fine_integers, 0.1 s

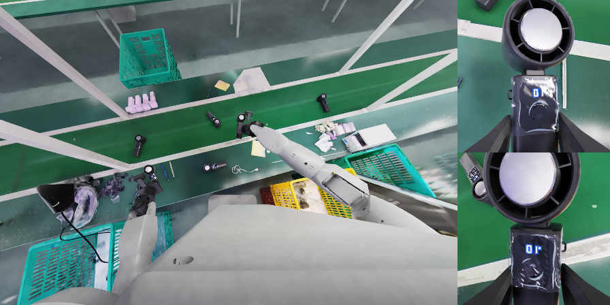R 582 -28 179, 47 27 -84, -2 -95 -31, 40. L 247 478 168, 62 30 -72, 44 -90 0, 40. Base. Camera 162 58 918, 33 -1 -94, 0 -100 1
58211,-2795,17892,-27501,1348,-6871,4019,24660,47767,16773,-26991,-6222,-10766,3999,0,0,0

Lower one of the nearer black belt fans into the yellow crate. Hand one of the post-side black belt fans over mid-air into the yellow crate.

58204,-2771,17918,-27497,1338,-6867,0,24636,47778,16768,-26999,-6218,-10743,0,138,-940,-43
